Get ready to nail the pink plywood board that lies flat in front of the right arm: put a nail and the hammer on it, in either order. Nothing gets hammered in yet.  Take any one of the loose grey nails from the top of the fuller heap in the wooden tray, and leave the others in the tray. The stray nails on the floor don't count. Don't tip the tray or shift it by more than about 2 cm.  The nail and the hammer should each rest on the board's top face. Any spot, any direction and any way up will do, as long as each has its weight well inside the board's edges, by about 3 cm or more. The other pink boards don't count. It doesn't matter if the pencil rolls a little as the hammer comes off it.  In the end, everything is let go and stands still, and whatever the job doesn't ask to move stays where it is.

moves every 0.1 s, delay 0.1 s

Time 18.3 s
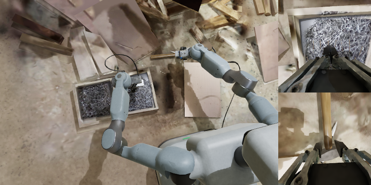C581 R578879387481594528493470595032e639763301 L499854317527596504519499402001e473753228

R500500501500500500474
R501500501500500500477
R500500501500500500477
R500500501500500500476
R501494501
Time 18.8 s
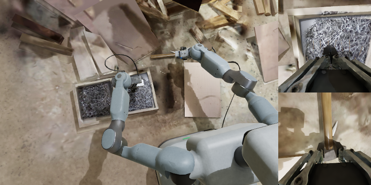C581 R578879387481594528493470595024e639763301 L499854317527596504519499402001e473753228

R502488499
R505474499
R505463499
R498472501
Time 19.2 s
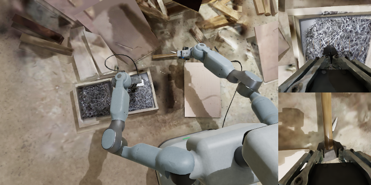C581 R583874385483595527494472596024e646763301 L499854317527596504519499402001e473753228

R492486502
R491495501
R495496502
R496496503
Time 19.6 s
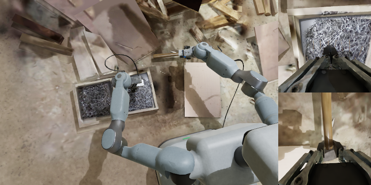C581 R583870385482594527493471595024e652763301 L499854317527596504519499402001e473753228

R496496503
R496496503
R496496503
R502492498 L513495496500499499500
R509488493 L525491492500498497500
R516490488501497501490 L534491490501498496500
R516493486500494501490 L535493490502497496500
R515494485500493500490 L537494489502498496500
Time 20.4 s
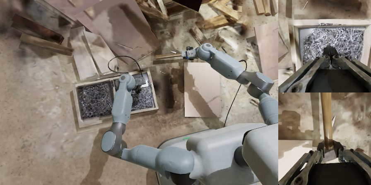C581 R588867382480594527491470595024e660763299 L509851314530595505523498403001e472753224

R508496491501496500490 L522496492
R507497491500495500490 L522498492501499498500
R510497489500493501490 L527500492501497498500
R517497488501492500490 L538501488500497496500
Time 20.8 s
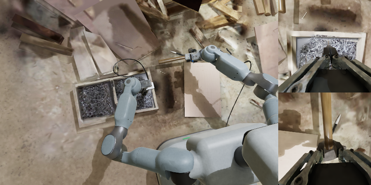C581 R592866377478594525483471594024e668762297 L519850311533594508526499403001e473755220

R512499493501495500490 L525500492500499497500
R508499492500495500490 L523500493501499498500
R508498490500493501490 L528501492502497498500
R516499489500492500490 L538501487501498496500
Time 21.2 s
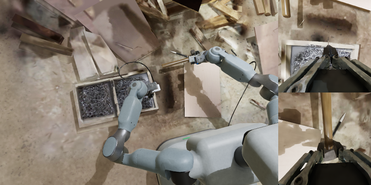C581 R597865373476594524475470592024e675760296 L530850308536593510529499404001e474757217

R511500493500495499490 L525501491500499497500
R508499493500495500490 L523502494501499498500
R508498490501493501490 L528503493501498498500
R516499489501492500490 L539503488501498496500
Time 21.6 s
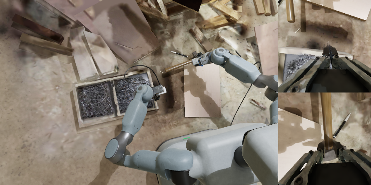C581 R601865370474594522468470590024e680759294 L539850305539591512532499405001e476759214

R510500494500495500490 L524502491
R507498494500495500490 L523504490500499498500
R509498492500493501490e511498493 L528506492501498498500
R516499490500493500490e515497491 L539506488501499497500
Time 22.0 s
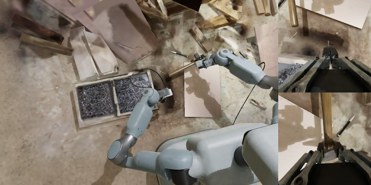C581 R606865366472594519458470586024e686757292 L551852302542590515535499406001e480763212

R511499494500497500490 L524505490
R508498494501496500490 L523505491500499498500
R508497492501493501490 L527508491
R514498490500492501490 L538509487500499497500
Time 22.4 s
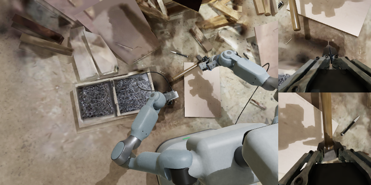C581 R611865362470594517452470582024e690755290 L562854299544588516537499407001e484767210

R510500495500495500490 L524505491
R509499495501495500490 L522507491500499499500e515511491
R510498491501493501490 L527510492501499499500e520515490
R516499490500493500490 L539510487501499497500
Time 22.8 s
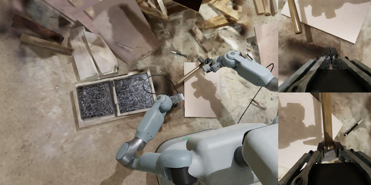C581 R615865359469594514444470577024e694753289 L573856295545587518538499408001e490772207

R510500494500496500490 L521507491
R507500494501495500490 L522508489
R509500491501493501490 L527510491500499499500
R515501489500493500490 L538512487500499497500
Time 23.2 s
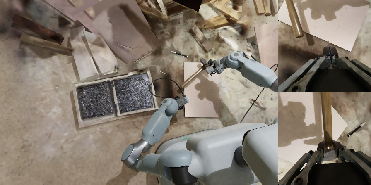C581 R619865356468594512439470573024e697751287 L581859293546586520539500408001e495776205

R511501494500496500490 L521510490e519509490
R507503495500496501490 L520510489e520509490
R507505493500495501490 L526512491500499499500
R514508492500496499490 L533513488500499498500
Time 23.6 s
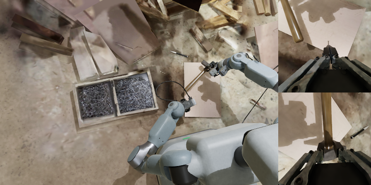C581 R623866352466594509432469567024e700749286 L594862289548585521540499408001e505781202

R513511494500498499490 L528520488500499498500
R508513495500498500490 L525525489
R506515496 L516528490
R505515498 L511526492e520506495
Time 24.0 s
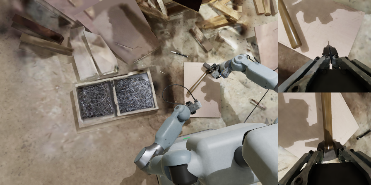C581 R628870349467594507429470564024e701749285 L605869286550583522542499409001e513784200

R503512500 L503520496e515504495
R501510500 L501514496
R500506501501501501515 L498508499500500500514
R500502501500501501515 L499504499500500500513
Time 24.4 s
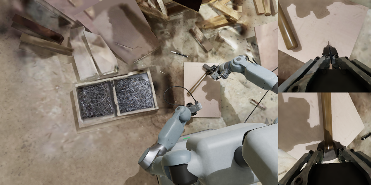C581 R629875348467594507429470564024e699751285 L607875285550584522541499409003e518785199

R501500501500500500512 L500502499500500500510
R501500502 L500502499
R502501500 L500502499
L499502499
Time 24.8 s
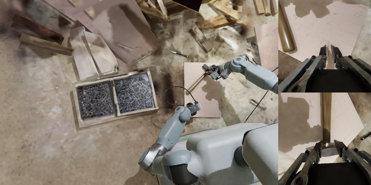C581 R628875349466594508429469564037e699751285 L607876285551583522541499409014e518785199

hold
R502495499500501500515 L498496499500500501515
R504490499500501500515 L497490499500500501515
R506476499500500500511 L494475497500500500511
R507466498 L491464495
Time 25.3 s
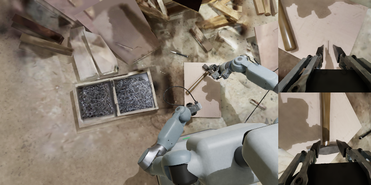C581 R629873349466594508430469564049e701750284 L606874285550584522541499409026e517785198

R507460500 L491460497
R505462499 L493460498e494495486
R503473498e511491492 L495471498e501497486
R501483499e506496494 L497481499
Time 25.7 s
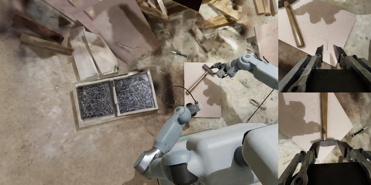C581 R632857348466594508430469564051e708742282 L602859283550584521541499409029e512782194

R500494498 L498492499
R502499498 L499497500
R502501499
R502501499
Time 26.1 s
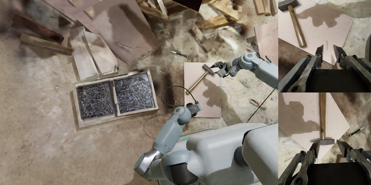C581 R632854348466594508429469564051e710741281 L602856282550584522541499409029e512782192

R502501499
R502501499
R502501499
hold
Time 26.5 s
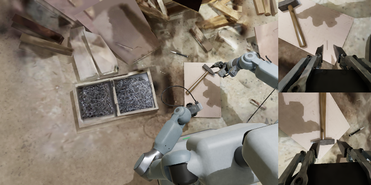C581 R632854348466594508429469564051e710741281 L602856282550584522541499409029e512782192

hold
hold
hold
hold
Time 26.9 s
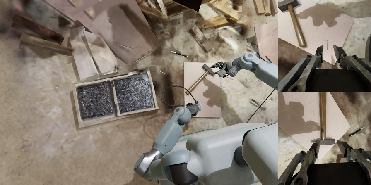C581 R632854348466594508429469564051e710741281 L602856282550584522541499409029e512782192

hold
hold
hold
hold
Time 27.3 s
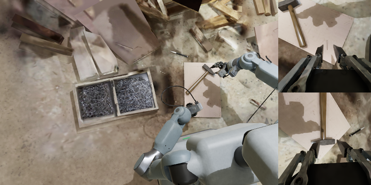C581 R632854348466594508429469564051e710741281 L602856282550584522541499409029e512782192

done
